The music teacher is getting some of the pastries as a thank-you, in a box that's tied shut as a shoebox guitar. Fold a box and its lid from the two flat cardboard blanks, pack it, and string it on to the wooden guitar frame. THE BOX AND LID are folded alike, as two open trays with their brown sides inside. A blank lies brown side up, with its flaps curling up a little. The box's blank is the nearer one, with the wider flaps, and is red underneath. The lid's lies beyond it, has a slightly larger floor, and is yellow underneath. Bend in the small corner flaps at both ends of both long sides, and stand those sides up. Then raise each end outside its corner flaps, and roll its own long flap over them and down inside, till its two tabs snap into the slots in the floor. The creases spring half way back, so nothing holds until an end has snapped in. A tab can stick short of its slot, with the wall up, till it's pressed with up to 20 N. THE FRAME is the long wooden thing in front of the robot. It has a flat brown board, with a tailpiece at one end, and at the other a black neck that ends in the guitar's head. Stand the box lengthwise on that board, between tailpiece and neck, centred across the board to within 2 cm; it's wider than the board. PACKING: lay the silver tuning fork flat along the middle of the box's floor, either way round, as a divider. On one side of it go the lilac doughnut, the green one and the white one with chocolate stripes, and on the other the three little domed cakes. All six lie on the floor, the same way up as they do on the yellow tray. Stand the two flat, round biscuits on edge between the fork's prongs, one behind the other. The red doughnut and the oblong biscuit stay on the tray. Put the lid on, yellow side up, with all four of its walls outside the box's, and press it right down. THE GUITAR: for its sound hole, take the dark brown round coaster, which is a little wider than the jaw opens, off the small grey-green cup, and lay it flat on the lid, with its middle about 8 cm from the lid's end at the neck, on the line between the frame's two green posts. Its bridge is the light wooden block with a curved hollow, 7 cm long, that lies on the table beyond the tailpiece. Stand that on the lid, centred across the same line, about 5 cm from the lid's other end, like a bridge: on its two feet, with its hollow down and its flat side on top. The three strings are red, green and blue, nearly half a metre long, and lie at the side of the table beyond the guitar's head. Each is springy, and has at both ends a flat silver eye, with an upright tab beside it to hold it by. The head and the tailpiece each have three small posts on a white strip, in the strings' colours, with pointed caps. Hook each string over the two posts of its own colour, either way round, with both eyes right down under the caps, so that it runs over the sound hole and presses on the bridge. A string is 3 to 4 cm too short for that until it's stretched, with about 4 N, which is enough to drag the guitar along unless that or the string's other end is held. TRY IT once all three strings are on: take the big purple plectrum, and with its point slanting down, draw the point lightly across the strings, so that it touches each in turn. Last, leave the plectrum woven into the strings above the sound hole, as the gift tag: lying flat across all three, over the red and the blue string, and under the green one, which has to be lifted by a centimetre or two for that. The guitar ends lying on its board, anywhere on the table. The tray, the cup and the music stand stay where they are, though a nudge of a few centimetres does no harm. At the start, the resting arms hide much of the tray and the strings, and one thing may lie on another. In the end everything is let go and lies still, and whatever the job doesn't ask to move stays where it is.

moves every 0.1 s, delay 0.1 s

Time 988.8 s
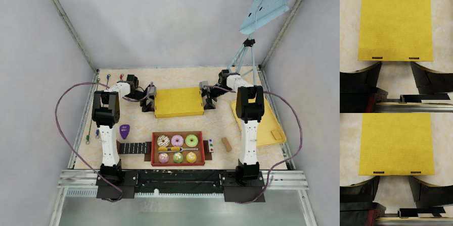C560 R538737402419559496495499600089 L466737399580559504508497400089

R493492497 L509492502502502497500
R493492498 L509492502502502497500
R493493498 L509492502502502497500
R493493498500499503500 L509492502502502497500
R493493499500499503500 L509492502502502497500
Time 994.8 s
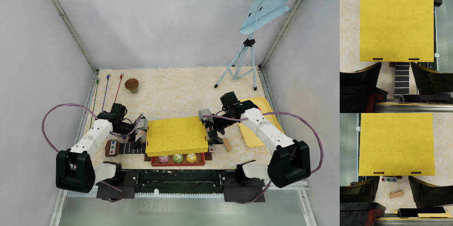C560 R535707335427568489497513599089 L464713334582556497505488401090

R493503495499498506500 L505501494497500492500
R492506492499498506500 L504504491497501492500
R492505492500499506500 L503504492499501492500
R491505493501499506500 L502504494500501493500
R491505494501499506500 L502504494501501493500
R492506497501499506500 L503505497501501493500
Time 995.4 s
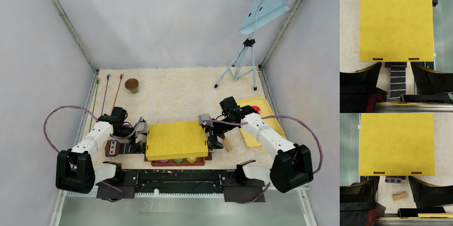C560 R535711330428568487497515599089 L464716329583555493503484401090

R492507501502499506500 L504505500501500493500
R493507505502499506500 L505506504502500493500
R493507507502498506500 L504506506502500493500
R493504508502498506500 L504504507502499494500
R494503508502498506500 L506503507501499494500
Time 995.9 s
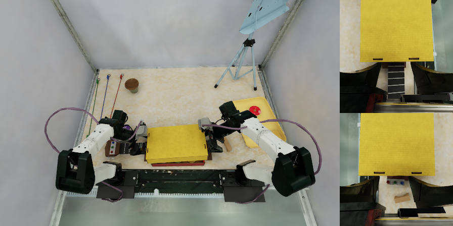C560 R535715328427568487497516599089 L464720327584554492501484401090

R496504507502498506500 L508502506501499494500
R499503506501498506500 L509500506501499494500
R500502506501498506500 L511499506501499494500
R499499507502498506500 L509497507501498494500
R497499506501498506500 L507497506500498494500
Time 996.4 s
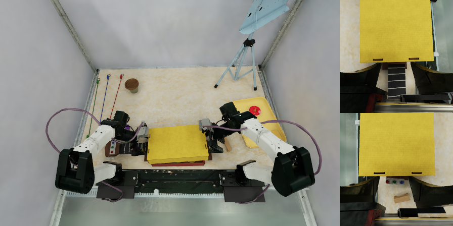C560 R536716328428568488498515599089 L465721327584554492501485401090

R495498505500498507500 L505496506500498494500
R495498505500498507500 L505496506500499494500
R495498505500498507500 L505495506501499494500
R495498505500498507500 L505495506501499494500
R495498505500498507500 L505495506501499494500
R495498505500498507500 L505496506501499494500
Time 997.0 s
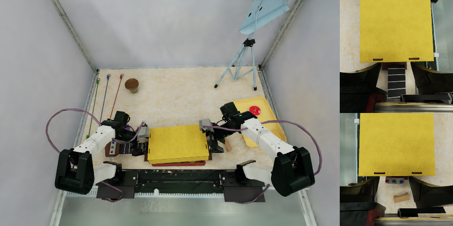C560 R537717328428568488497514599089 L465721327584554493501484401090

R494497504500499507500 L504496506500499495500
R493495503500499506500 L504497504500499495500
R493494501501499506500 L503497503500499496500
R493494501500499506500 L503497503500499496500
R493494501500499506500 L503497503500499496500
